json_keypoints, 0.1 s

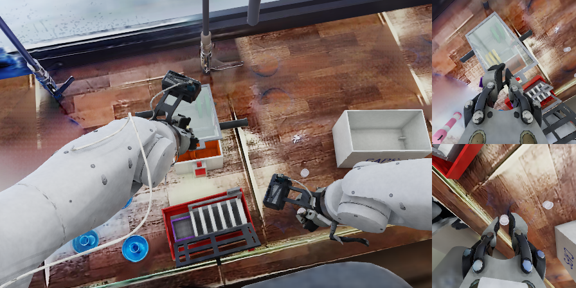R 327 -192 54, 15 21 -97, 82 -57 0, 19. L 525 29 167, 46 -34 -82, -59 -81 0, 0. Camera 188 38 898, 37 -8 -92, -21 -98 0
{"right": {"points": [308.5, -217.0, 169.9, 310.6, -180.6, 53.9, 342.7, -203.0, 54.1]}, "left": {"points": [469.8, 69.6, 266.0, 518.8, 21.1, 167.2, 530.6, 37.3, 167.2]}}

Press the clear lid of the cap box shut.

{"right": {"points": [308.4, -216.7, 169.9, 318.5, -185.8, 53.9, 334.9, -197.2, 54.0]}, "left": {"points": [461.8, 65.3, 236.2, 507.8, 18.5, 135.2, 519.8, 34.5, 135.2]}}
